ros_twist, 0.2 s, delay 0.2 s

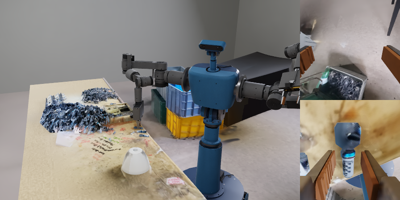R 362 -362 24, 0 0 -100, -92 -40 0, 25. L 371 488 361, 67 0 -74, -38 -86 -35, 68. Base. Camera 1740 610 815, -79 -51 -34, -54 84 0

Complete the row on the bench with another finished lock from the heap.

right_twist: {linear: {x: 0.000, y: -0.003, z: 0.054}, angular: {x: 0.00, y: 0.00, z: 0.00}}
right_gripper: {position: 0.024}
left_twist: {linear: {x: 0.000, y: 0.000, z: 0.000}, angular: {x: 0.00, y: 0.00, z: 0.00}}
left_gripper: {position: 0.068}
cmd_vel: {linear: {x: 0.000, y: 0.000}, angular: {z: 0.00}}
